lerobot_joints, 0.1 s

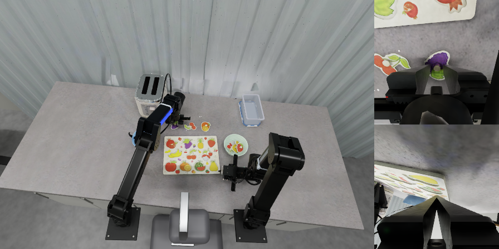R joints -12 114 22 14 -51 -98, 230 -166 40, 27 74 -62, -96 12 -27, 0. L joints -20 161 139 -60 -2 -16, 513 76 16, 10 -1 -100, 5 100 -1, 24. Camera -104 19 1037, 52 -1 -86, 2 -100 2
{"right_j1.pos": -11.7, "right_j2.pos": 113.8, "right_j3.pos": 21.6, "right_j4.pos": 13.8, "right_j5.pos": -51.0, "right_j6.pos": -98.3, "right_grip.pos": 0, "left_j1.pos": -19.6, "left_j2.pos": 160.8, "left_j3.pos": 139.4, "left_j4.pos": -60.5, "left_j5.pos": -2.0, "left_j6.pos": -16.3, "left_grip.pos": 26}

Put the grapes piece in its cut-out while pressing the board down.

{"right_j1.pos": -11.7, "right_j2.pos": 113.8, "right_j3.pos": 21.6, "right_j4.pos": 13.8, "right_j5.pos": -51.0, "right_j6.pos": -98.3, "right_grip.pos": 0, "left_j1.pos": -19.6, "left_j2.pos": 161.5, "left_j3.pos": 140.0, "left_j4.pos": -60.5, "left_j5.pos": -2.0, "left_j6.pos": -16.3, "left_grip.pos": 26}
